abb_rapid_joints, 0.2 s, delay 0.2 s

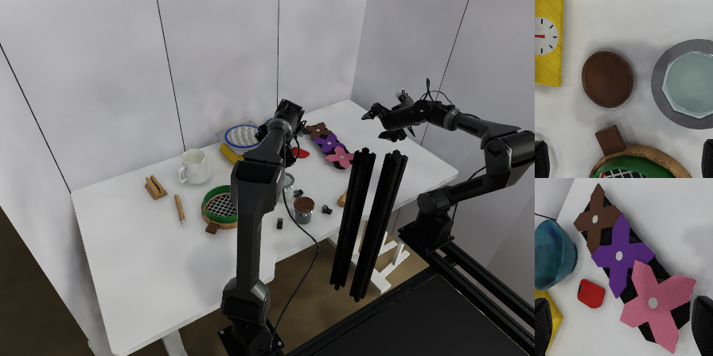R joints -10 57 -37 16 26 40, 296 -332 182, 77 0 -64, -56 -49 -67, 78. L joints -48 109 -100 21 68 28, 354 19 157, 41 -3 -91, -90 -16 -40, 84. Camera -393 497 848, 64 -40 -66, -53 -85 0
T_ROB_R: MoveAbsJ [-10.2,56.5,-37.4,16.3,25.7,40.1], vmax, fine, tool0;
T_ROB_R: g_MoveTo 78.1;
T_ROB_L: MoveAbsJ [-48.1,109.0,-100.4,20.9,68.4,28.3], vmax, fine, tool0;
T_ROB_L: g_MoveTo 84.2;

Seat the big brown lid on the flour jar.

T_ROB_R: g_MoveTo 78.3;
T_ROB_L: MoveAbsJ [-44.2,113.9,-105.9,16.9,68.5,12.1], vmax, fine, tool0;
T_ROB_L: g_MoveTo 89.2;
